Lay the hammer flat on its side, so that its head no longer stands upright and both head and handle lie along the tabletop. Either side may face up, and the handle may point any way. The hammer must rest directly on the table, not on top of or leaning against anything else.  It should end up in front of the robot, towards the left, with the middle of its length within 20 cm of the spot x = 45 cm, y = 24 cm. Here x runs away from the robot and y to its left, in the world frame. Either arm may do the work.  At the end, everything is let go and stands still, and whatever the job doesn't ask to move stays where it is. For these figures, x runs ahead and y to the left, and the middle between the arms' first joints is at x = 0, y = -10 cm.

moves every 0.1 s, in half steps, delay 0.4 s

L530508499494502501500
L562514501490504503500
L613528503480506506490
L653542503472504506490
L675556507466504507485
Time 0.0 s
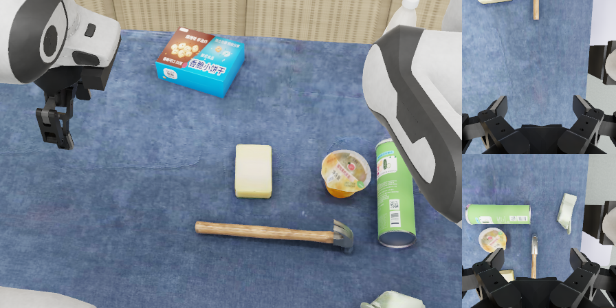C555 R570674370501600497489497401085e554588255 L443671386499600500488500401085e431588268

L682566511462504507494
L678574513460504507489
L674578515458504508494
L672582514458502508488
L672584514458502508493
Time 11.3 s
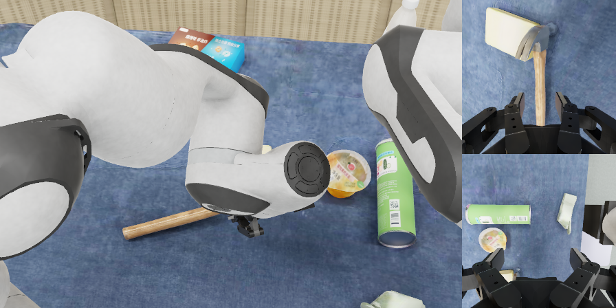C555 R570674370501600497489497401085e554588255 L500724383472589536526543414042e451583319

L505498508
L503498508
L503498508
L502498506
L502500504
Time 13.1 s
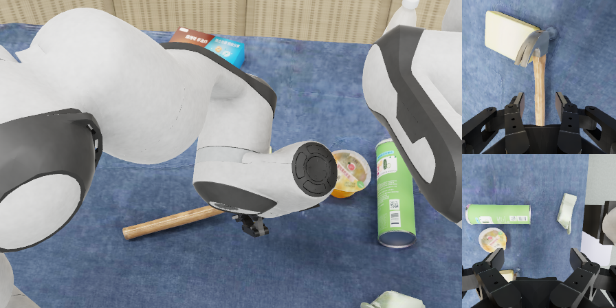C555 R570674370501600497489497401085e554588255 L502725384471589536526544414042e453584321

L482568522
L488568521
L495548516
L499538514
L501528514
L499524512
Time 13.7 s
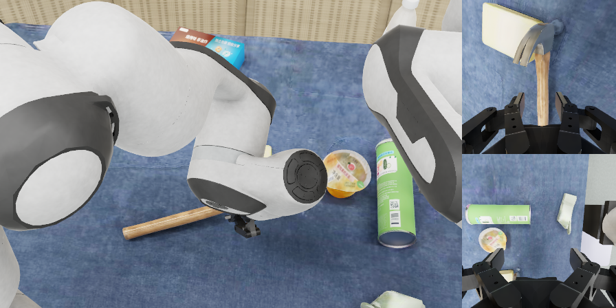C555 R570674370501600497489497401085e554588255 L498731387469587538525546415042e455586326

L497522510
L497520508
L499520508
L499520508
L501518508
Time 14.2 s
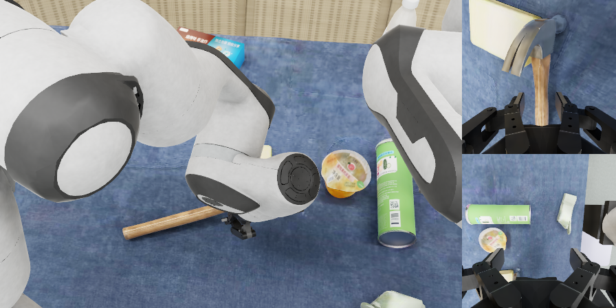C555 R570674370501600497489497401085e554588255 L497738390469588537525545414042e458589333

L501514506
L500512504
L502508502
L502504502
L502504502500502496460
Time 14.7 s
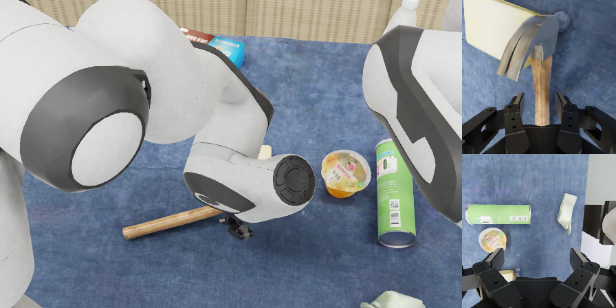C555 R570674370501600497489497401085e554588255 L496741391469588537525545414042e459590335

L502502502500502496460
L502502500500500496460
L502502500498500496474
L502502498498500496480
L502502498498500496480
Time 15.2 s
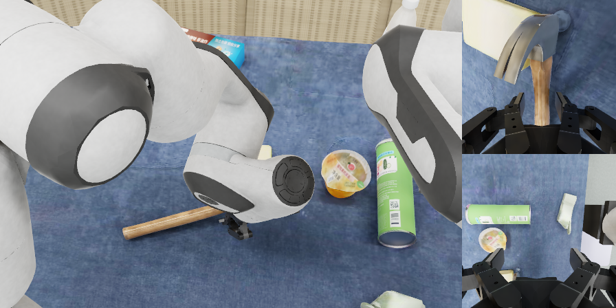C555 R570674370501600497489497401085e554588255 L496742391469588537525545414041e460591336

L502502498498500496480
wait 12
L505484486494502497490
L506464475492502495490
L507446465481502494490
L504428455475504492490
L495418460471506492490
L483414467471508492490
